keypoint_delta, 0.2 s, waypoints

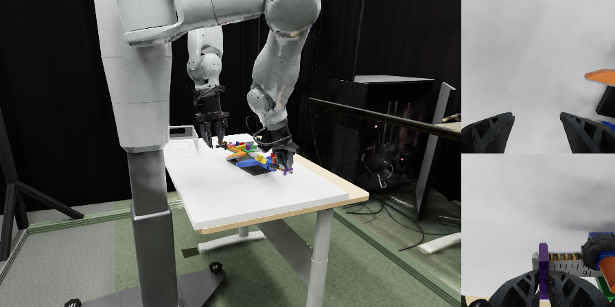R 189 344 909, 31 93 22, -53 -2 85, 8. L -50 291 974, 14 98 -14, 70 0 72, 39. Camera 422, 0 32 95, 100 0 0

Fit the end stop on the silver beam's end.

R500500500507500489493500511 L500500500503500503497500497
